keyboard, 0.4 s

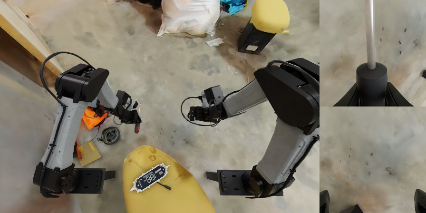R 189 691 236, -26 94 21, 96 27 1, 88. L -136 818 248, 50 86 -7, 86 -51 -2, 26. Camera 997, 0 92 39, 100 0 0

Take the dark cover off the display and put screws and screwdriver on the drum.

R> d28 r13 s1 i1 l6 z9 L> a43 f13 s11 i1 e1 j6 x11
